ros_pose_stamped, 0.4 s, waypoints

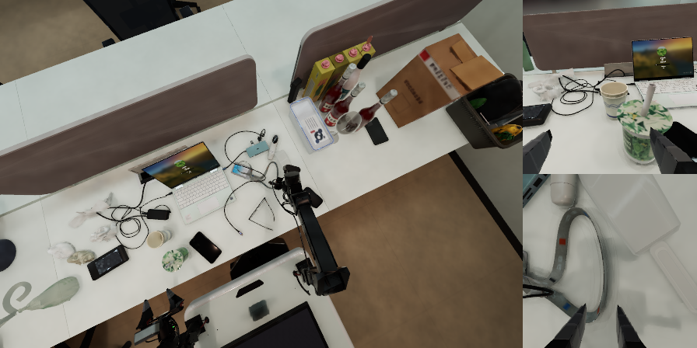R 454 -380 61, 45 3 -89, -57 -76 -31, 27. L 244 302 154, 100 -1 -5, -1 -100 -4, 88. Camera 414 -252 847, 15 -7 -99, -43 -90 0
right_pose: {position: {x: 0.4536, y: -0.3803, z: 0.0606}, orientation: {x: -0.914, y: 0.335, z: -0.211, w: 0.091}}
right_gripper: {position: 0.0269}
left_pose: {position: {x: 0.2440, y: 0.3017, z: 0.1544}, orientation: {x: -0.725, y: 0.019, z: -0.689, w: 0.013}}
left_gripper: {position: 0.0878}

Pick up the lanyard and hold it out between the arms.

right_pose: {position: {x: 0.4776, y: -0.3797, z: 0.0118}, orientation: {x: -0.914, y: 0.330, z: -0.216, w: 0.092}}
right_gripper: {position: 0.0260}
